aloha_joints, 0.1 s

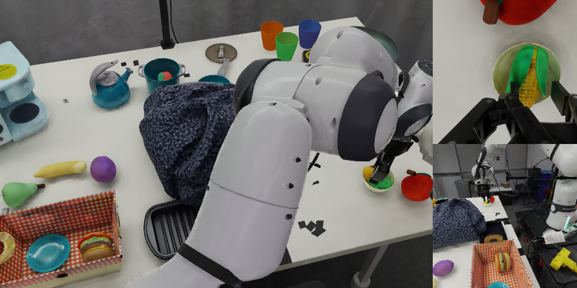R joints -38 47 -18 -92 24 133 -120, 405 -541 55, 2 7 -100, -78 63 2, 43. Camera -175 33 965, 64 -17 -75, -25 -97 0
[-0.667, 0.824, -0.319, -1.610, 0.427, 2.328, -2.093, 0.49]

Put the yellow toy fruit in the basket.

[-0.680, 0.869, -0.306, -1.578, 0.448, 2.355, -2.091, 0.49]
